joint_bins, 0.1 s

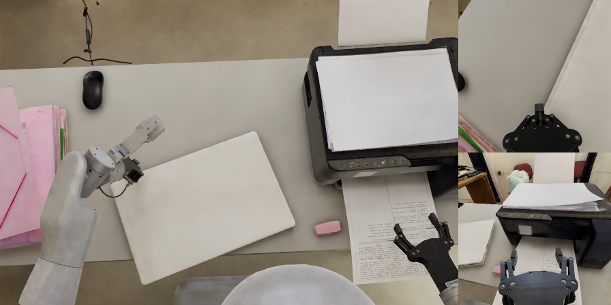R joints -68 9 34 -126 29 -6 35, 246 -325 191, 92 25 -30, 25 -97 -3, 71. L joints -10 38 17 -98 20 57 -57, 438 278 60, 35 -14 -92, -69 -71 -15, 0. Camera 103 60 1147, 31 -1 -95, -3 -100 0

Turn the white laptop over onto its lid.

128 128 128 128 128 128 128 255 127 127 128 129 128 128 128 0
